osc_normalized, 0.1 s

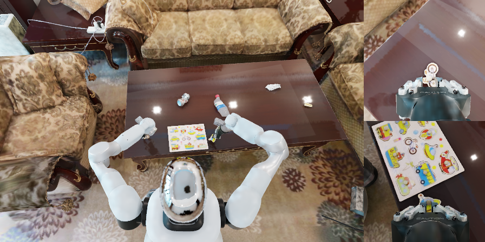R 565 -206 555, 11 29 -95, 95 -31 1, 11. L 581 297 524, 21 23 -95, 74 -67 0, 30. Camera -92 -2 1929, 50 2 -87, 2 -100 -1

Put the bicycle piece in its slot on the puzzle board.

[0.028, 0.071, -0.001, -0.001, 0.003, -0.189, 1.00, -0.005, -0.004, -0.004, 0.000, 0.000, 0.000, 0.40]
